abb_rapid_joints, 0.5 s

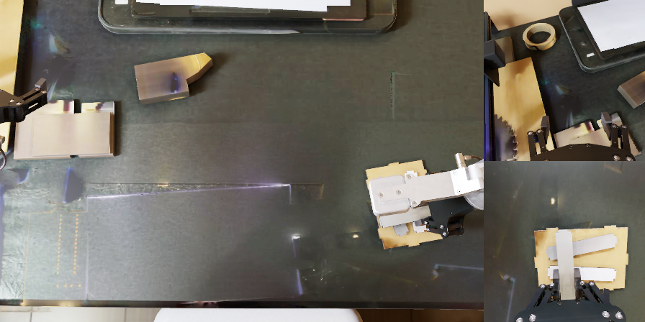R joints 93 66 -126 -110 23 21 47, 305 -227 25, -5 24 -97, 98 19 -1, 18. L joints 3 11 -24 -116 23 53 -58, 458 335 136, 78 -18 -60, -24 -97 -3, 71. Camera 151 15 856, 27 2 -96, 1 -100 -2
T_ROB_R: MoveAbsJ [92.6,66.4,-126.0,-110.5,22.8,21.3,47.1], vmax, fine, tool0;
T_ROB_R: g_MoveTo 17.8;
T_ROB_L: MoveAbsJ [2.7,10.7,-24.1,-116.1,22.8,52.9,-57.5], vmax, fine, tool0;
T_ROB_L: g_MoveTo 70.6;

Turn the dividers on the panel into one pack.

T_ROB_R: MoveAbsJ [95.0,59.8,-126.9,-104.5,14.3,3.8,55.1], vmax, fine, tool0;
T_ROB_R: g_MoveTo 2.4;
